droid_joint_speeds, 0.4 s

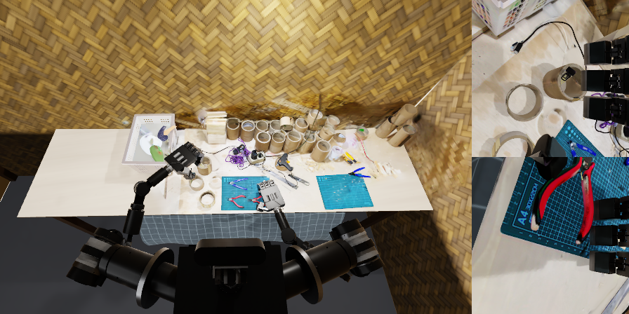R joints 90 -67 -122 -86 -88 33 99, 393 -192 16, 1 0 -100, -93 37 -1, 55, tips -110 -59 136, -120 -126 134, -94 -143 134, -69 -160 128. L joints -84 -61 -106 109 -82 -39 -120, 502 186 221, 0 0 -100, 99 -12 0, 46, tips -109 65 132, -112 117 133, -87 135 132, -64 155 125. Camera -106 -2 1378, 51 -3 -86, -3 -100 2

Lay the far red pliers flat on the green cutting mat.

[-0.02, -0.01, 0.06, -0.06, 0.05, -0.04, -0.09, 0.28, 0.000, 0.013, 0.007, -0.040, -0.048, 0.006, -0.041, -0.053, 0.007, -0.044, -0.060, 0.002, 0.00, 0.00, 0.00, 0.00, 0.00, 0.00, 0.00, 0.60, 0.000, 0.000, 0.000, 0.000, 0.000, 0.000, 0.000, 0.000, 0.000, 0.000, 0.000, 0.000]
